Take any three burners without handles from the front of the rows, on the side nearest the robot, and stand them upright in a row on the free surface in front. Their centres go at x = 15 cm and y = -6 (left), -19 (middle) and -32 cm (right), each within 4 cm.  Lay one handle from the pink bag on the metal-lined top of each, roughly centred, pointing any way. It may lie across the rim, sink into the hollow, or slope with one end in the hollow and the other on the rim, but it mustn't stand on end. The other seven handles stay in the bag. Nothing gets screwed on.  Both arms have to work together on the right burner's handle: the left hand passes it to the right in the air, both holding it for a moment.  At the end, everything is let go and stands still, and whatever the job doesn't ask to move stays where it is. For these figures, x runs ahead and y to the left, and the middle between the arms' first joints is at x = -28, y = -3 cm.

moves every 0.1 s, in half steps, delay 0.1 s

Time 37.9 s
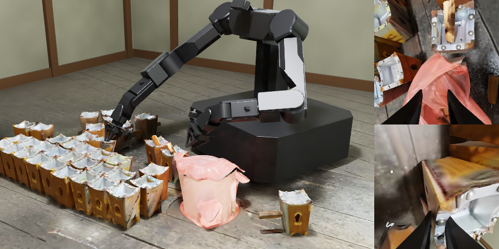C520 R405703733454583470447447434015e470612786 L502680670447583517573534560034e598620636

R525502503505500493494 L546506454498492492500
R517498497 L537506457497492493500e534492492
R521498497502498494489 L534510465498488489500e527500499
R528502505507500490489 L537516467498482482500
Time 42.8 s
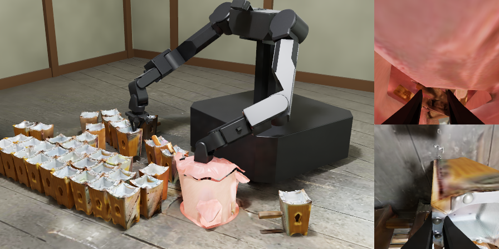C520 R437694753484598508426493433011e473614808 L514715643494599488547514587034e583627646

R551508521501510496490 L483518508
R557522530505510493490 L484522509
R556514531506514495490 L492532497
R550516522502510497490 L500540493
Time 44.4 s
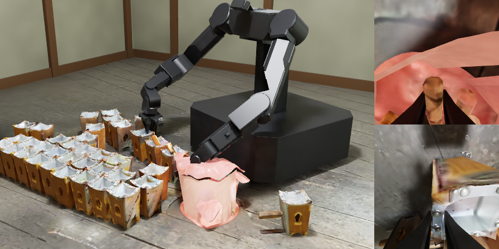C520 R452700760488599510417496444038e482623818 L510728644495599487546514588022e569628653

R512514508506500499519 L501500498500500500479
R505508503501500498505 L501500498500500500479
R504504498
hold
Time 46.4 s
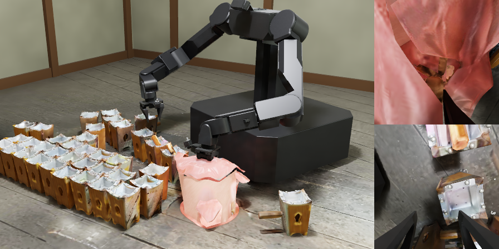C520 R459681754513599493407509464056e478613825 L519696649495599486546514587022e596626642

R495480479487512491500 L489436541
R491482484489510495500 L494460527
R489484488491512496500e491482503 L480464530505500506490e488486489
R494482484488514492500e489482505 L472460534507496505490e475482488
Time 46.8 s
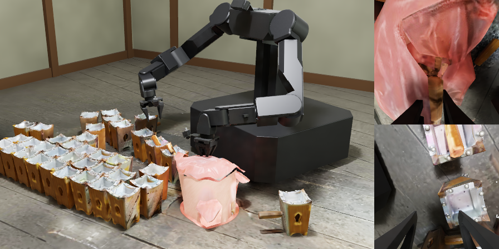C520 R461679750519597484405513471056e477613825 L517687656495599489544512589022e594625642

R494480491490510490500 L457442538504502505490
R488480492492508494500 L469456525
R487482491492512494500 L462466542512498511490
R490478483487516491500 L458468551521492512490e472490498
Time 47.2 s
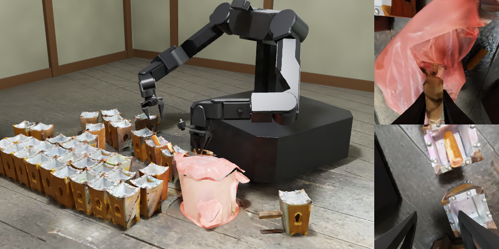C520 R462678748524595479405518474056e477612826 L511681660493599492543510589022e590623641

R491480484487516491500 L453464550521492512490e467484495
R494480484485518487500 L452464545517494514490
R501484481482520483500 L449470557529488518490
R501484481484522482500 L452480564534486518490
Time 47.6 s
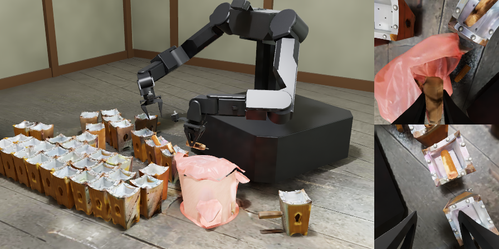C520 R462675743529590467405525483056e478613826 L502674668483598507535499594022e586623641

R503482478484522482500 L457486556532486517490e488508511
R503482475482522483500 L470498555534486514490e493510510
R506482473481522482500 L472502544529488510490
R508480471481520482500 L465496544533484513490
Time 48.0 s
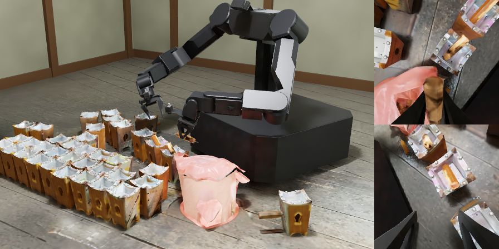C520 R464672739534581452407536494056e480615828 L492670678469592526528483595022e583625644

R508480471480520484500 L464498553534484514490
R506478470478520483500 L472506556535486512490
R509478472479520481500 L471504550534484511490
R508478471481520482500 L468502546534484511490
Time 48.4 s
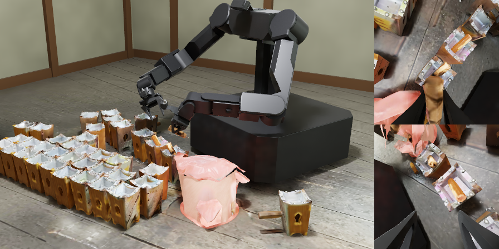C520 R466670734536570438412548503056e483618829 L483667687455580540521466591022e581630650

R509474470480520484500 L468500551535484512490
R510472468478520483500 L469504549534484511490
R513470467478518483500 L471504550535486512490
R510474471480518484500 L471504546534486511490
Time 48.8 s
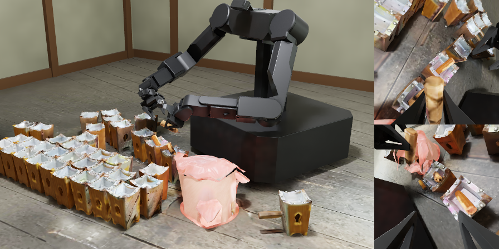C520 R468668728534555424421561509056e488622830 L474664697440561552517446582022e580636658

R508474474481516485500 L476506539529486508490
R506478480485510490500 L485508533524490504490
R504478483487508494500 L488510528519492504490
R501478484490508493500 L490510522518492502490
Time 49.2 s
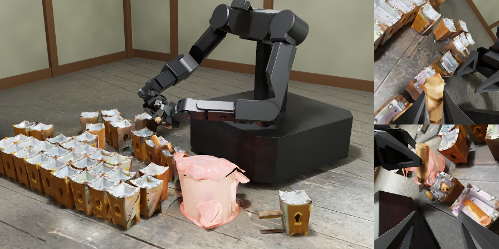C520 R469666726532548418426567510056e490625830 L469663702434551555516438577022e578639663

R502480487490508493500 L494510523518494502490
R502480487491506496500 L497510522513496502490
R502480489492504497500 L498512518512496501490
R502480489491504496500 L499510516512494501490
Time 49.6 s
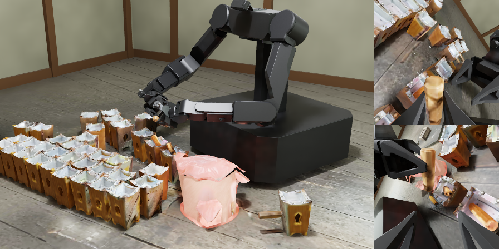C520 R470666724530544416429570511056e492626830 L467663704431544557516433572022e577641666

R501480488491506496500 L499510516513494499490
R501482491491506496500 L499510519514496500490
R500482493492504497500 L500510514510498500490
R497482493 L506512509507498497490
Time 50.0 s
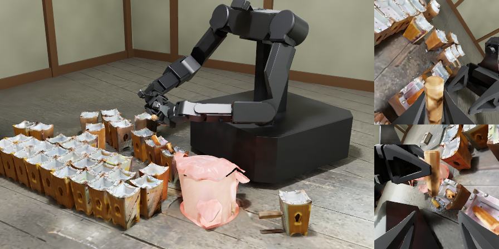C520 R470665723529541413432572511056e493627830 L465662706428540557516430569022e577642668

R497482493 L508512506
R497482493 L508512506
R497482493 L507512507
R496482495 L507512507
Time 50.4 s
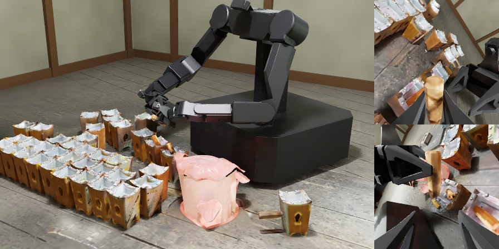C520 R470664723528540413432572511056e493627830 L465662706428540557516429569022e577642669

R498488496 L505510506
R499492497 L502504504
R498496499
hold
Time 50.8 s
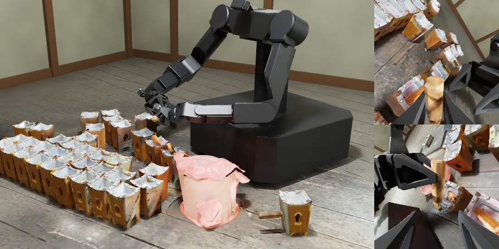C520 R470663722528539412432572510056e493628830 L466664707428540558515428568022e577643669

hold
hold
R504506483
R508514467
R515520457
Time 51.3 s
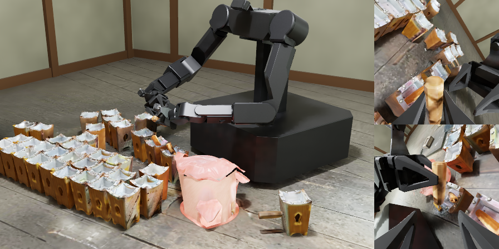C520 R471663720528538412432573510056e493629828 L466664707428540558515428568022e577643669

R509522462
R502520472
R497518479
R499516484
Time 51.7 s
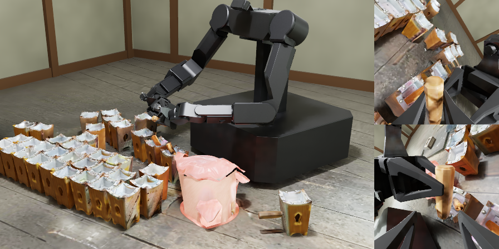C520 R473666713528537411433573509056e494632823 L466664707428540558515428568022e577643669

R499514487
R499514487
R499514484
R499512484
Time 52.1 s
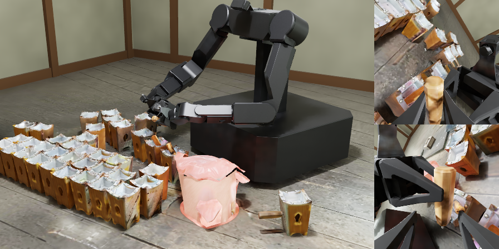C520 R474667711528537411433573509056e494633821 L466664707428540558515428568022e577643669

R497512486
R497512493505498503460
R497510498503498502460
R496508499503500502460
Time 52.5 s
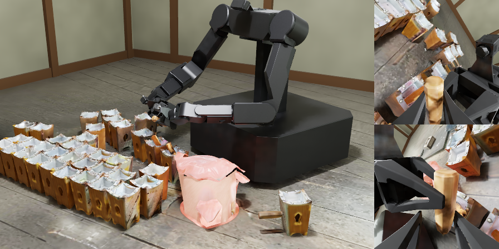C520 R473669710527538412433574511023e494634819 L466663708429539558515428567022e577643669

R502500497501498503478
R502500497502496504479
R504500498502496504479
R502500497
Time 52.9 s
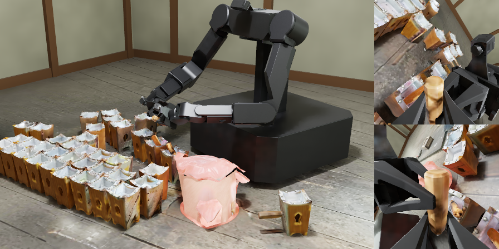C520 R473669710527538412433573511022e494634819 L466663707428539558515428567022e577643669

R504500498
R504502498
R503502499
hold
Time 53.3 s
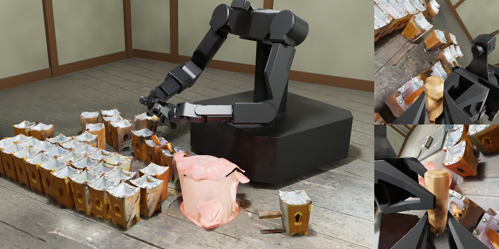C520 R473669709528539412432572511022e493633819 L466663707428539558515428567024e577643669

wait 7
L500500500500500500536
L500500500500500500536
L500498500500500500530
R489494502 L499498497500500500510
R489496502
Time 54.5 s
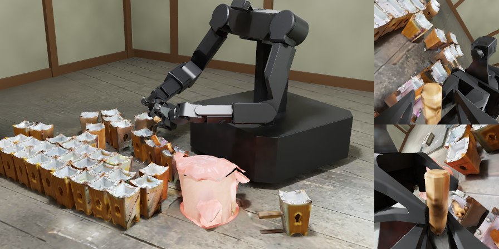C520 R475669709529539413432572510022e493633818 L466664707428539558515428567055e577643669

R491496503 L498500496
R493496503
R490490522 L508496491
R486482541 L517492485
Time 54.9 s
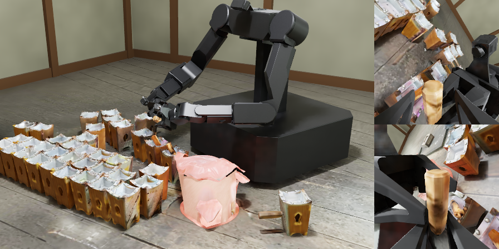C520 R474668709528539412431572510022e493632820 L466664707428539558515428567055e578643669

R470488565507506500490 L525484478
R466506578518508502490 L534486468
R476508566515506503490 L536496464
R476514556518508505490 L543494462
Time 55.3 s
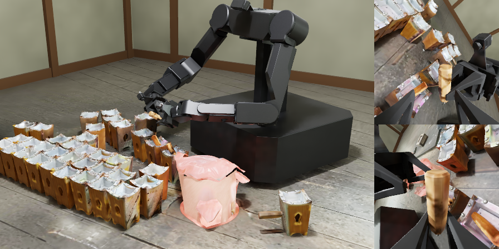C520 R467667721524546415430569518022e492628828 L469660704428539558515428567055e581643667

R470528557528512505490 L549486456
R481524545521508505490 L539490461
R478524546521508505490 L542496456
R474534552529510508490 L550494455
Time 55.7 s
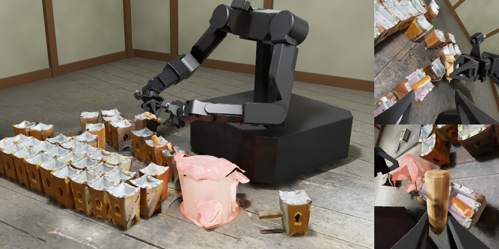C520 R462671729516559421430563534022e492624833 L476657699428538558515427567055e588642663

R482524544521508505490 L544500457
R482526548522508503490 L541508451
R478536553528510505490 L544502453
R485528540521506505490 L539506457
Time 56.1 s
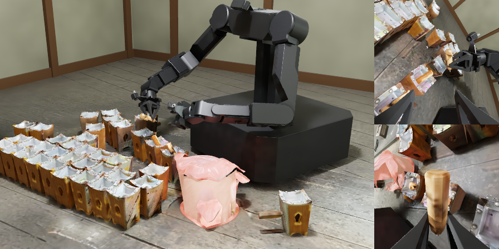C520 R455676738507572431431553549022e491622835 L483656692428537559516427566055e595641660

R483528546524506504490e503494509 L543514447
R477538552530510506490e503496507 L545508451e547494488
R485526536518508502490 L539512457e540496491
R489524531516506501490 L539512449
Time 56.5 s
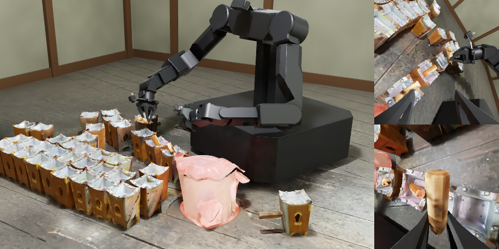C520 R451680745501582443432542560022e491621837 L489658683428538557515427567055e602640657

R482534541522508503490 L548508448
R483542539519508504490 L554516435
R487544533516506501490 L551518436498496496500
R489536527512504501490 L535516456
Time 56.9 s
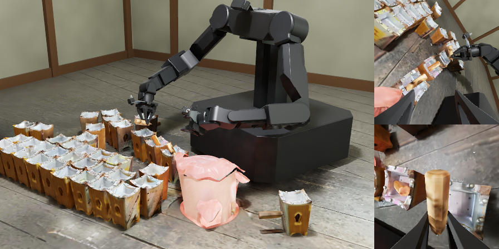C520 R449686751497588452434534567022e491621836 L497657675428537558517427567055e608638654

R494536515507502500490 L530518467
R495536507 L528514470
R499538504 L530516467
R499530502 L525514471
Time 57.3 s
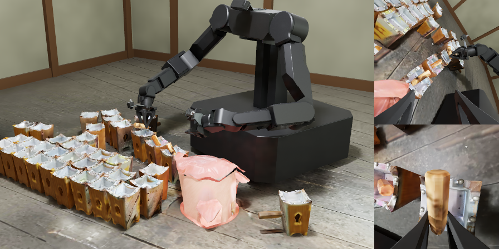C520 R448692752496589454434532568022e491621836 L500658671428537558517427567055e611636652

R498524503 L520514477
R496522502 L517512482
R498522499 L518512481
R498522499 L519512479
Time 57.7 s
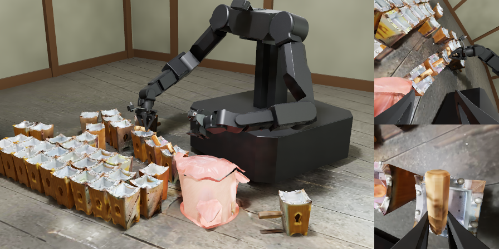C520 R448695753496589454434532568022e491623834 L501658669428537558517427567055e613636652

R500522500 L519512479
R499518502 L515510481
R499512502 L513510485
R497508501 L512510486
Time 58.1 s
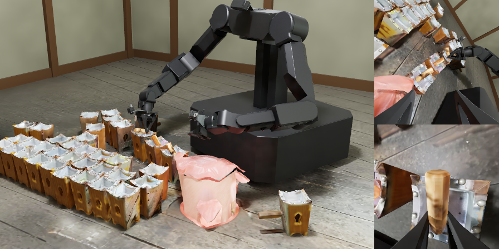C520 R448696753496589455435532569022e491623834 L502658669428537558516427567055e613635651

R497506501 L512510486
R497506501 L512510486
R497506501 L510510490
R498506499 L505504496
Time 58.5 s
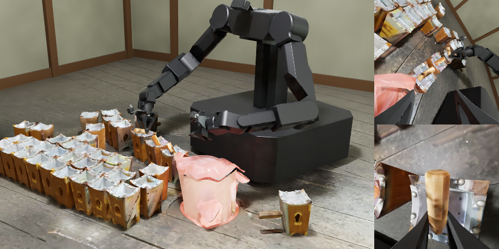C520 R448697753496589455435532569022e491623833 L503659667428538558515427567055e614635651

hold
hold
hold
hold
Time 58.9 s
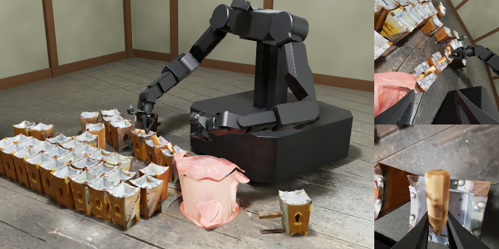C520 R448697753496589455435532569022e491623833 L503659667428539557515427567055e614635651

hold
R500500500502502501515
R500500500502502501515
R504498498500500500514
R504498498
hold
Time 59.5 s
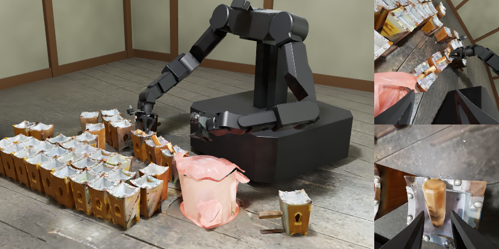C520 R447698753495590456435531570036e491623833 L503659667428539558515427567055e614635651

R504498498
R504498498
R501480506
R499462516
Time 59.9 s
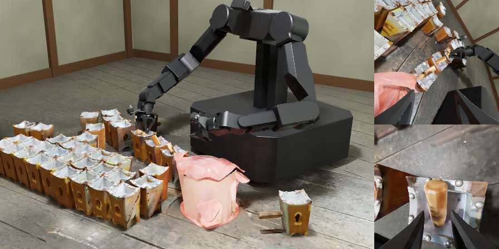C520 R448697752495590456435531569036e490622834 L503659667428539557515427567055e614635651

R493438522
R483426532
R486418527
R495414518
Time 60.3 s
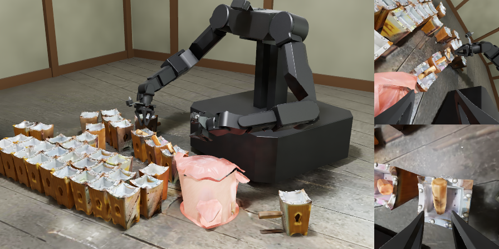C520 R446684755495590456435530570036e490618838 L503659667428539557515427567055e614635651

R498426511
R496440509
R497468508
R494484505
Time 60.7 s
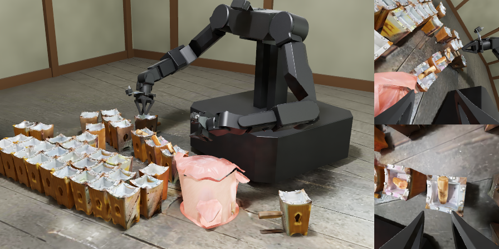C520 R446673756495590456434530569036e489614842 L503659667428539557515427567055e614635651

R494494508
R494496508
R494496508
R494496508
R494496508
R497498505
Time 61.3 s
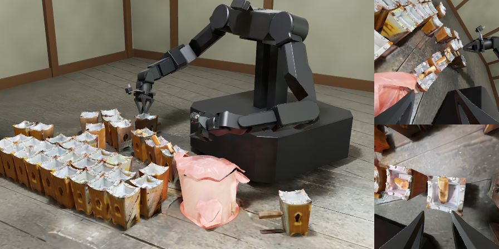C520 R446672757495589456434530569036e489613842 L503659667428539557515427567055e614635651

hold
hold
hold
hold
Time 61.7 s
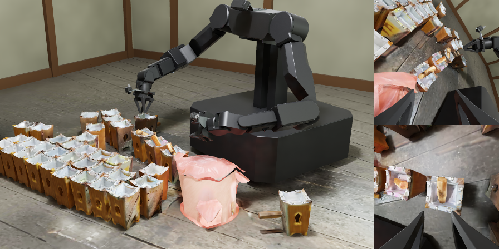C520 R446672757495590456435530569036e489613843 L503659667428539557515427567055e614635651

hold
hold
hold
hold
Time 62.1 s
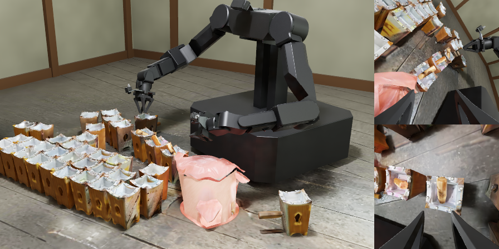C520 R446672757495590456435530569036e489613843 L503659667428539558515427567055e614635651

hold
hold
hold
hold
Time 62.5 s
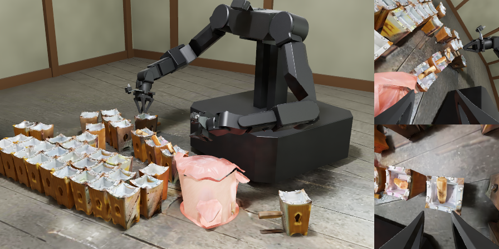C520 R446672757495590456435530569036e489613843 L503659667428539558515427567055e614635651

hold
hold
hold
hold
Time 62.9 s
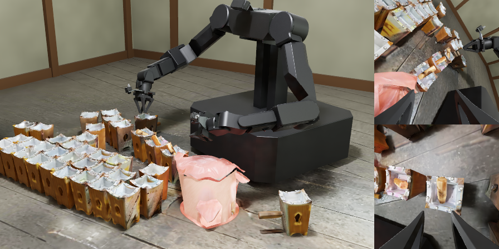C520 R446672757495590456435530569036e489613843 L503659667428539558515427567055e614635651

done
